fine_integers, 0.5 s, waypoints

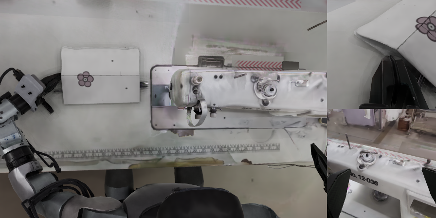R 170 -272 308, 87 40 -28, 41 -91 -3, 82. L 284 281 11, 64 -65 -40, -71 -70 0, 0. Camera 207 118 752, 1 -15 -99, 5 -99 15
17020,-27221,30811,-22682,-4681,-16865,8180,28448,28119,1104,21496,-8988,14006,0

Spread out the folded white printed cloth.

17021,-27219,30808,-22685,-4682,-16863,8180,28595,28089,1236,21480,-9020,13997,0
